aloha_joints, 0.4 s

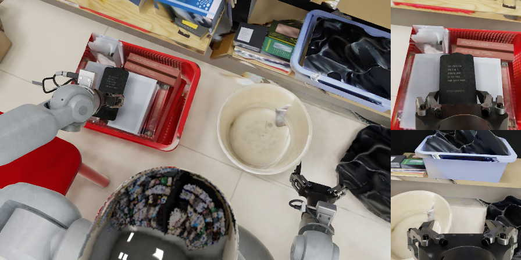R joints -88 74 27 116 13 -32 2, 421 -220 235, 80 10 -59, 13 -99 1, 97. L joints 69 -26 -6 -104 -91 29 -37, 403 393 176, 44 6 -90, 16 -99 1, 72. Camera 28 -35 1537, 26 11 -96, 39 -92 0
[1.212, -0.455, -0.103, -1.816, -1.585, 0.506, -0.654, 0.74, -1.538, 1.299, 0.470, 2.025, 0.219, -0.561, 0.042, 1.00]

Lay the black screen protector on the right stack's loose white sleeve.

[1.079, -0.503, 0.062, -1.808, -1.526, 0.515, -0.664, 0.58, -1.538, 1.299, 0.470, 2.025, 0.219, -0.561, 0.042, 1.00]
